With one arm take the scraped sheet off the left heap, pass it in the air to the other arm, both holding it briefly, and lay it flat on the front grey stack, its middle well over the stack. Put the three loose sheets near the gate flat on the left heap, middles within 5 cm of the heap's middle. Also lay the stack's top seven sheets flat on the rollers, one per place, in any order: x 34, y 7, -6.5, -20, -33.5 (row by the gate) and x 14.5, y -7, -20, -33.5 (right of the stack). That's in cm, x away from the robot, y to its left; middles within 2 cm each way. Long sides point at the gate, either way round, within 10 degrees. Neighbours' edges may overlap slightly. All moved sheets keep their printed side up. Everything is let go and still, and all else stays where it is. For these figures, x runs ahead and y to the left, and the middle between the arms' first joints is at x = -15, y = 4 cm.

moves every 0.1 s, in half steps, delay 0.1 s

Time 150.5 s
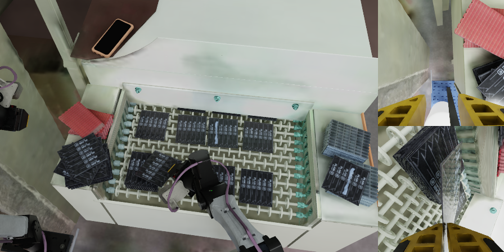C559 R486743356445563554453423543003 L377699377506589544599501485029

R549472509510594507500
R551478507512592507500
R550484503512586503500
R552486497514584501500
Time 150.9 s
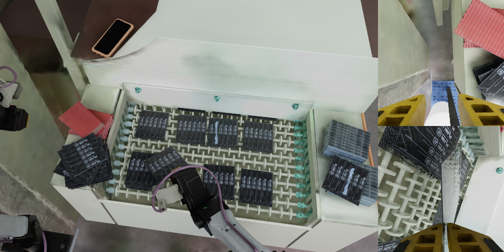C559 R489741354465561572471421553003 L377699377506589544599501485029

R554484495518584501500
R556486490520586499500
R548494497526588506500
R536496504535590514500
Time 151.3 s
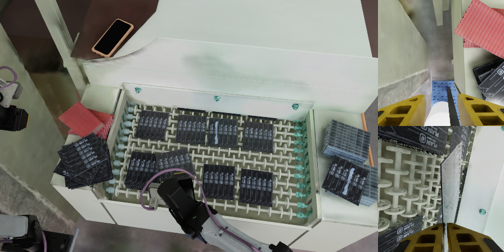C559 R494744351497557582492418557003 L377699377506589544599501485029

R514524507532572524500
R496552506524554531500
R492556503515532521500
R492556499508516507500
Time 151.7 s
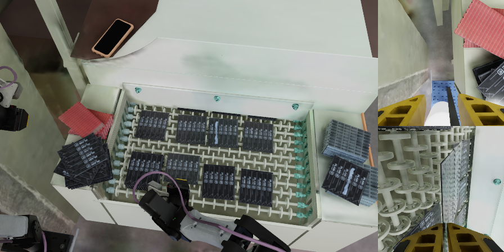C559 R494753351516553583510415552003 L377699377506589544599501485029

R494540498506506500500
R494532500504500496500
R500528496502500494500
R505528492499500492500
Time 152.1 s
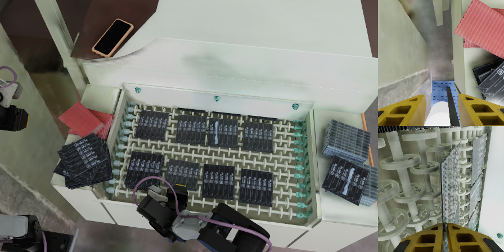C559 R493762350519554582512416552003 L377699377506589544599501485029

R511526487495500488514
R515524485493500486505
R523516479493502486510
R527506476495506486507
